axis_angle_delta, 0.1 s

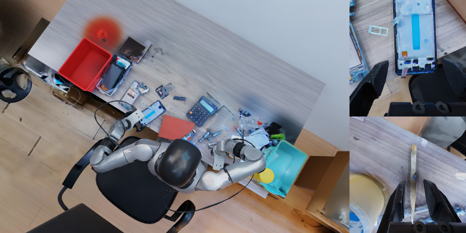R 138 -150 16, -16 -7 -98, -40 91 0, 26. L 86 275 25, 49 -22 -84, -41 -91 0, 81. Camera 40 35 1218, 13 8 -99, 52 -86 0

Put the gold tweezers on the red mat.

right position: 0.0 0.0 0.0; rotation: 0.24 -0.84 -0.49 0.1; gripper: 2.3
left position: 1.3 0.6 0.9; rotation: 0.13 0.22 -0.97 6.0; gripper: 8.2
